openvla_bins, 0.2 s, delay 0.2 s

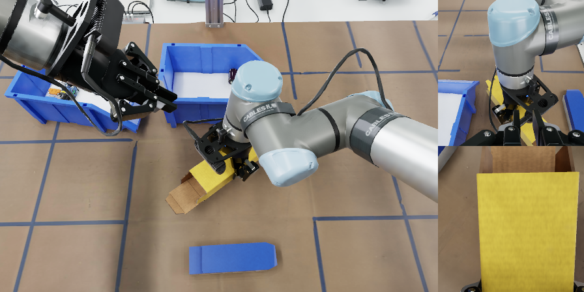R 19 48 728, -13 48 87, -63 -72 30, 68. L -82 -72 477, 70 30 64, 2 90 -44, 18. Camera 771, 0 -44 -90

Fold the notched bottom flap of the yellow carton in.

128 130 111 134 107 107 144 128 128 128 128 128 128 51
